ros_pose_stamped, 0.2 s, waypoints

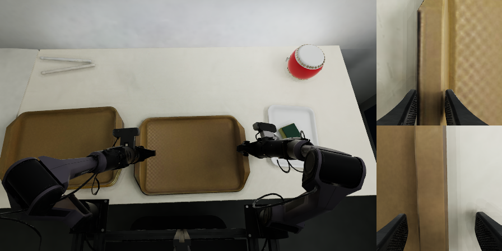R 252 -255 33, 23 40 -89, 7 -92 -40, 63. L 221 165 38, 33 -7 -94, 8 -99 10, 27. Camera -12 -13 942, 36 -1 -93, 3 -100 2
right_pose: {position: {x: 0.2519, y: -0.2553, z: 0.0326}, orientation: {x: -0.971, y: -0.008, z: -0.119, w: 0.205}}
right_gripper: {position: 0.0630}
left_pose: {position: {x: 0.2205, y: 0.1645, z: 0.0384}, orientation: {x: 0.984, y: 0.047, z: 0.167, w: 0.044}}
left_gripper: {position: 0.0271}

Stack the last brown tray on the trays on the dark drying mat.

right_pose: {position: {x: 0.2515, y: -0.2530, z: 0.0328}, orientation: {x: -0.970, y: -0.013, z: -0.118, w: 0.212}}
right_gripper: {position: 0.0209}
left_pose: {position: {x: 0.2196, y: 0.1644, z: 0.0365}, orientation: {x: 0.985, y: 0.046, z: 0.163, w: 0.042}}
left_gripper: {position: 0.0000}
